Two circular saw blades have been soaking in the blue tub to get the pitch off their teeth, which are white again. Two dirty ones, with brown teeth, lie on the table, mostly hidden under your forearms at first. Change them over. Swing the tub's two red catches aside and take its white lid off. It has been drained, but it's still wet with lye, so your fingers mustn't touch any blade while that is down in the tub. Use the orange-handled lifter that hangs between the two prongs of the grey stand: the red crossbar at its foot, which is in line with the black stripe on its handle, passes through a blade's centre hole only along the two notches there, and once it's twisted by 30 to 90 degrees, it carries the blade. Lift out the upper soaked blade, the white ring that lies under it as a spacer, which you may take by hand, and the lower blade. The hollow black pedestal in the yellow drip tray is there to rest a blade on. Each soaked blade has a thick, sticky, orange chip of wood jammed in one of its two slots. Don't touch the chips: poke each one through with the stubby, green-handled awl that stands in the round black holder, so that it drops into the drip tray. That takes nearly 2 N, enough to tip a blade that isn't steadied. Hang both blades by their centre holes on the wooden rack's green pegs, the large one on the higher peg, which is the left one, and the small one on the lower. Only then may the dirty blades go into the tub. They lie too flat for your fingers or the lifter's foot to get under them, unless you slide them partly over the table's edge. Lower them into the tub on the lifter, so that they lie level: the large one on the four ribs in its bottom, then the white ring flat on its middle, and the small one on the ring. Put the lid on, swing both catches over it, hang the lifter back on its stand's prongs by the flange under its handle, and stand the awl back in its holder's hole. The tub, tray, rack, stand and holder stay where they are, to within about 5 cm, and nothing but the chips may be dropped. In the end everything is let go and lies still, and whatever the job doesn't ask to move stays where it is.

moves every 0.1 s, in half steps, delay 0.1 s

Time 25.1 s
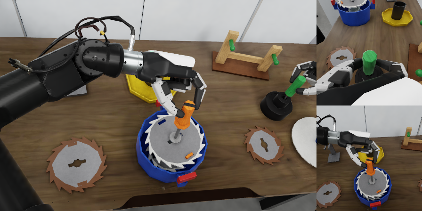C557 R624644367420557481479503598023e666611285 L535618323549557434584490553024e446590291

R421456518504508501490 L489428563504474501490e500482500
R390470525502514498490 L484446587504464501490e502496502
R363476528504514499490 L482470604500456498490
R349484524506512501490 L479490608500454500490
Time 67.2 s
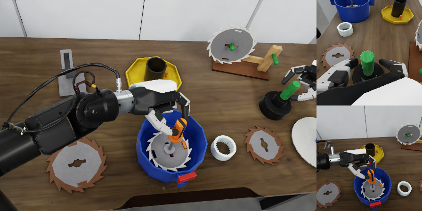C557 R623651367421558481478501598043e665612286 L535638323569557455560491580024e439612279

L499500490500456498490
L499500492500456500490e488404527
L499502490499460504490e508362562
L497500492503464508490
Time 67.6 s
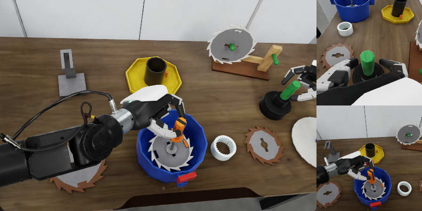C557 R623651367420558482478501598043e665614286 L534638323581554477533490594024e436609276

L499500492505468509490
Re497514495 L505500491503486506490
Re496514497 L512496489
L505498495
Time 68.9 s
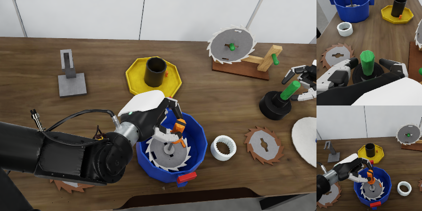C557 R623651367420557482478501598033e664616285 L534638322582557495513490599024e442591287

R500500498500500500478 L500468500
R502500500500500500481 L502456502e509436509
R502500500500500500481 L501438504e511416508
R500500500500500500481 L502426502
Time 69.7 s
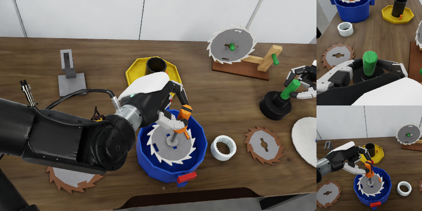C557 R623651367420558482478501598023e664618285 L533620322582557495512492599024e443571287

L494416556506484501490
L491432584506476499490
L485458609506468499490
L484476619506464501490e553466527
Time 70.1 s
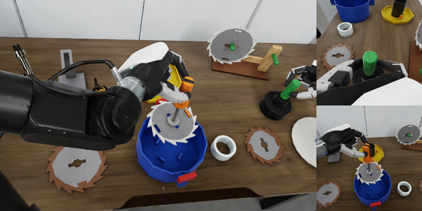C557 R623651367420557482478501598023e664618285 L531608333582557506498492600024e448556285

Re494514497 L484490621504462501490e564470537
Re494516497 L484490621504462501490
L484490621504462501490
L486490621504462501490
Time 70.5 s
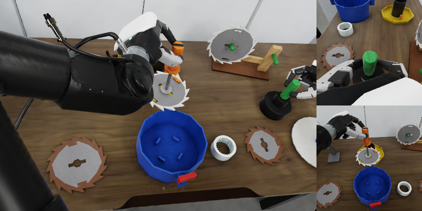C557 R623651367420557482478501598023e663620285 L527607355577557527472492596024e458553292

L486496621504462501490e579496541
L486498619504462501490e587498540
L488516605504468503490
L491534594504472501490
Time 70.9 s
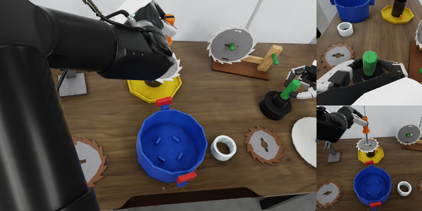C557 R623651367420557482478501598023e663620285 L523608377567558546449492585024e471554299

L494556560502482500490
Re494512497 L494570531500490500490e543536526
Re494512497 L494550511e529516512
L495518507
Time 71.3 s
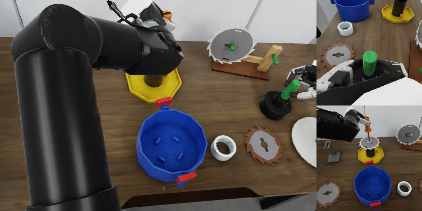C557 R623651367420558482478501598023e663621285 L522617387562558553440491579024e481560305

L499494506
L501492506
L501492504
L501494504
L501496504
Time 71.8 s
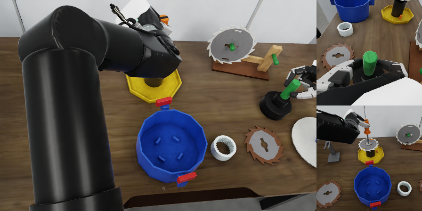C557 R623651367420557482478501598023e662621285 L522619387561558554439491579024e482561306

hold
hold
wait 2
R500484500 L506502497
R500472500 L513506492502500502490
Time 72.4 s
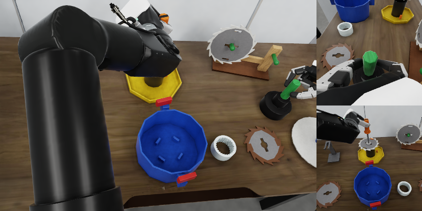C557 R623651367420557482478501598023e662621285 L522618388561557554439491579024e482561306

R500448500 L511506493
R502430500 L507504495e528480500
R482406502 Le531476498
R460392501
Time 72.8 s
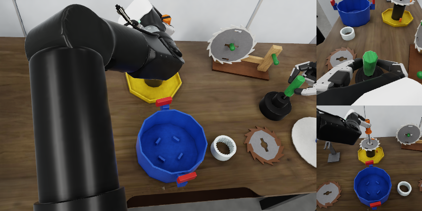C557 R623646366420557481479504598023e664619284 L523619387562556555439490579024e484560306

R420394497504494501490 L500508498
R391400497504492503490 L500520498
R371420501504492503490 L500526498e520504505
R356436503504492503490 L496528497e522504505
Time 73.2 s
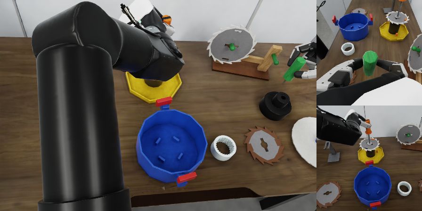C557 R612628367420557481479504598023e666612286 L523619387561557555440489579024e487559306

R350464516502492502490 L498524500
R351480528501490504490 L498520500
R355498543499492504490 L496514501
R361510554500494500490e418464586 L496508501
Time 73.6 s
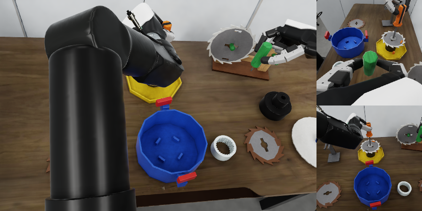C557 R582621371419554477475503597023e655609300 L524623387561557554440489579024e490560307

R370522563500496498490 L496504501e522490499
R370526565500494500490 L496504499e524486499
R370530567500494502490 L496502497500514502490
R373534572 L498502498500528500490
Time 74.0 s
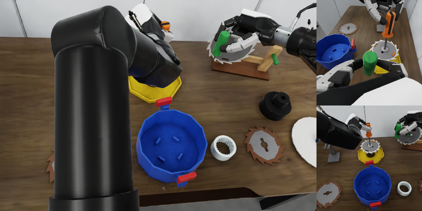C557 R561625381420554475472504596023e640607313 L524624387562557555439489579024e491560307

R395532560498498502490e377490546 L490504497498536498490
R414526551e389484533 L484504498498538498490
R454512530 L480504499498540498490
R486500516 L482504500498540498490e434528493
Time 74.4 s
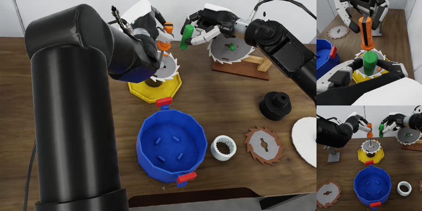C557 R539632392420553471469505595023e616608323 L526624386573557537462488592024e485559305

R503496508 L482504500498540500490e434538493
R503496505 L481504504497538495490
R502496502 L483504504499540496490
R500496502 L486504502500540498490
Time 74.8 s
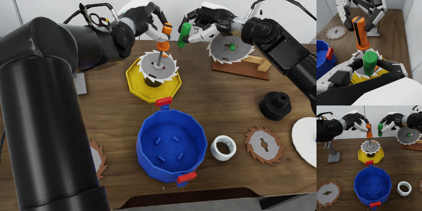C557 R538633394420553472471505595023e613607323 L525624385580558512493489599024e474565304

L488500502500538498490e477566503
L491498505500536498490e487574506
L493496505499518494490
L495500505
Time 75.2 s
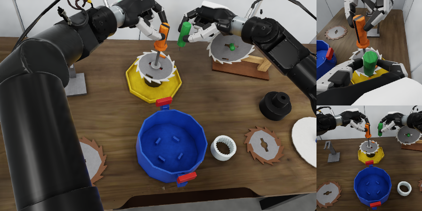C557 R538632394420553472470505595023e612607323 L522623385581558489521489597024e470576305

L505502497
L507502495
L507502495
L506502497
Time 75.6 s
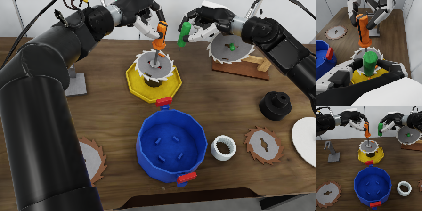C557 R538632394420553472470505595023e612607323 L522624386581557488522489597024e470579305

hold
hold
hold
hold
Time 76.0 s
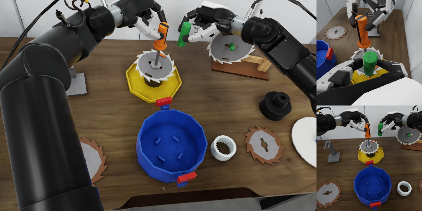C557 R538632394420553472470505595023e612607324 L523624386581557487522489597024e470579305

R482502502500498502490
R461502505
R451504507
R443504502
R455520502
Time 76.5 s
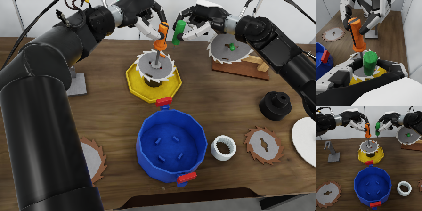C557 R534633395419552473471505596023e607606324 L523624386581557487523489597024e470579305

R473538502
R490538503
R498532502
R502520502
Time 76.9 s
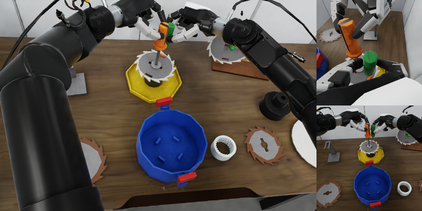C557 R527636396419552472469504595023e600607324 L523624386581557487523489597024e470579305

R504510503
R500506500
R500504498
hold
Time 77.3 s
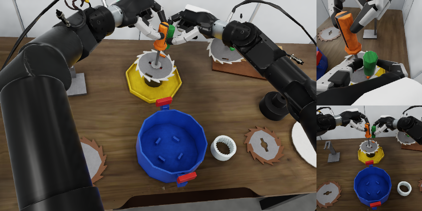C557 R527638396419552472470504595023e599609324 L523624386581557487523489597024e470579305

R500506498
R498510498
R498514498
R500518498
R498520498
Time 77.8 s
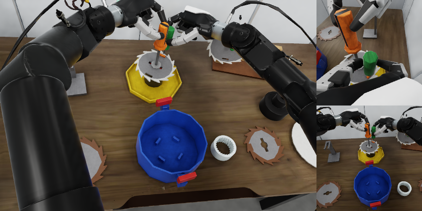C557 R527640396419552472470504595023e599609324 L523624386581557487523489597024e470579305

R500520500
R500520500
R500520500
R502522500
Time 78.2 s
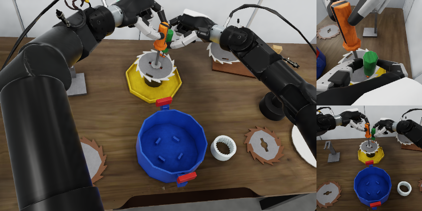C557 R527642396419552472469504595023e598611324 L523624386581557487523489597024e470579305

R502522498
R500514498
R500508500
hold
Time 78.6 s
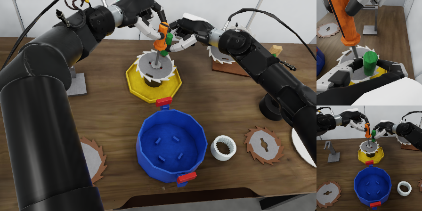C557 R527645396419552472470504595023e597612323 L523624386581557487523489597024e470579305

hold
hold
hold
hold
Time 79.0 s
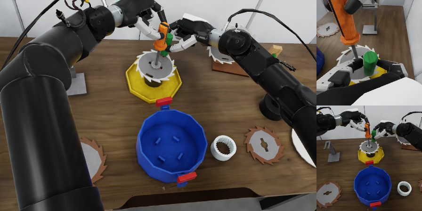C557 R527646396419552472470504595023e596612323 L523624386581557487523489597024e470579305

hold
hold
R500480500
R500460500
R498446498
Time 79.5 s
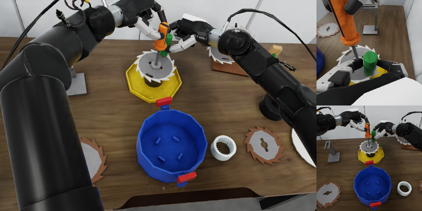C557 R527645395420552472470505595023e597612323 L523624386581557487523489597024e470579305

R500436502
R517426496
R534420488502500502490
R582434479504502501490
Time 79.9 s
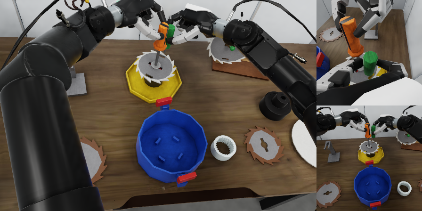C557 R528635394420553472470505595023e604608324 L523624385581557487523490597024e470579305

R615450469504504499490
R640476463504506499490
R651502458503506496490
R652512454503506496490
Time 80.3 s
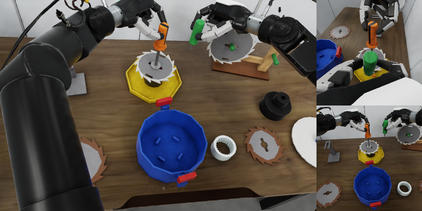C557 R548625389420555475471501596023e626605320 L523624385581557487523490597024e470579305

R650512454e627486430
R648510453502504498490e617480425
R651514456503506494490
R652512454503506496490
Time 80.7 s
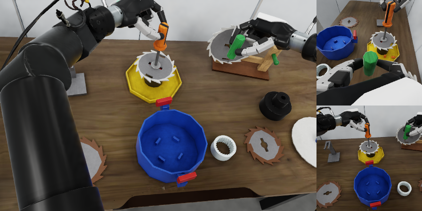C557 R572627381420556477473500596023e647604309 L523624385581557487523490597024e470579305

R650512454500506498490
R647516455500506498490
R643520457503506496490
R630540461501506496490
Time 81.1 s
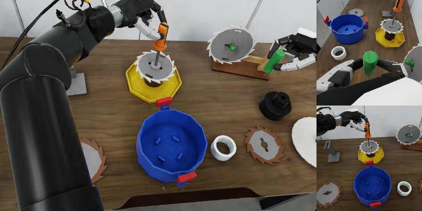C557 R599628372421558480474498597023e663601294 L523624385581557487523490597024e470579305

R620556466500508498490
R580568477498506500490
R544572486
R517546494e497536494
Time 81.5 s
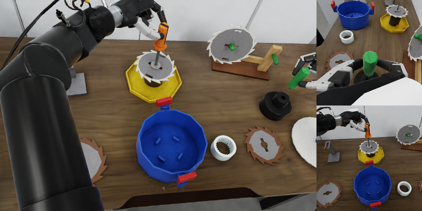C557 R621637366421560484478496597023e670601284 L523624385581557487523490597024e470579305

R505520497e497524495
hold
hold
hold
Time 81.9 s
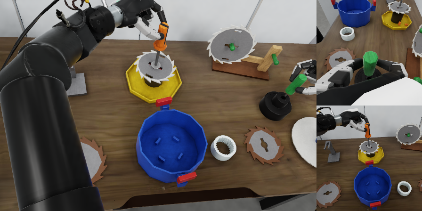C557 R622642365421559483477497597023e669606283 L523624385581557487523490597024e470579305

hold
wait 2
R502508500 L500494500
R500518498 L500490498
R502526498 L502486498
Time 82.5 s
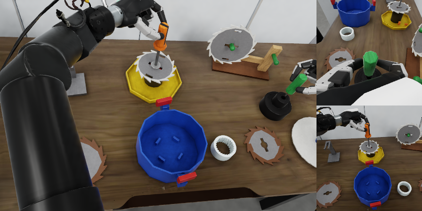C557 R623643365421559484478497597023e669607283 L523624385581557487523489597024e470578305

R500532498 L504484499e485504494
R500528500 L500478500e481504493
R498526500e490532497 L500468502501498494490
R500522502e490534497 L498472500
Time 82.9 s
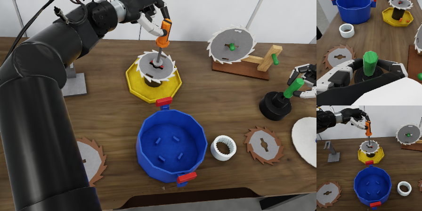C557 R623648365421560483477497597023e668609283 L524620386581558487523489597024e469578305

R498520502 L498476498
R500512500 L500482498
R500506500 L500488500e492504497
L500496500e492508497
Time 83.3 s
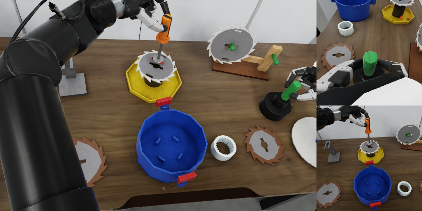C557 R623651365421559484478498598023e667613283 L524616385581558488523488597024e468576304

L500496500
L496504499
L496504499
hold
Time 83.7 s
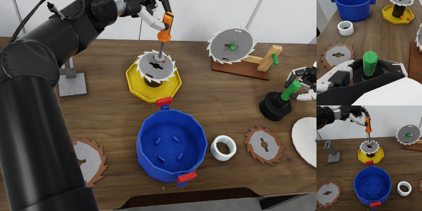C557 R623651365421559484478498598022e667614283 L524615386581557488523488597024e467577304

hold
hold
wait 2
R500500498500500500515 L485498492500498500490
R500500498500500500515 L472498484500494500490
